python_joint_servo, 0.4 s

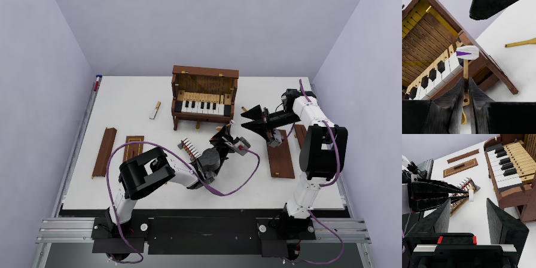R joints -2 111 87 -75 -62 99, 354 -153 209, -4 88 -47, 95 -12 -30, 59. L joints -63 117 55 70 -35 45, 343 -85 172, 89 -44 11, -27 -71 -65, 5. Camera -159 19 971, 51 -1 -86, 1 -100 1
right.servo_j([-0.040, 1.939, 1.510, -1.312, -1.084, 1.722])
right.gripper.move(0.059)
left.servo_j([-1.098, 2.050, 0.956, 1.223, -0.616, 0.788])
left.gripper.move(0.005)

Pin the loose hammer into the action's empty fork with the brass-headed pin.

right.servo_j([-0.028, 1.937, 1.494, -1.279, -1.081, 1.744])
left.servo_j([-1.098, 2.050, 0.956, 1.219, -0.617, 0.788])
left.gripper.move(0.000)
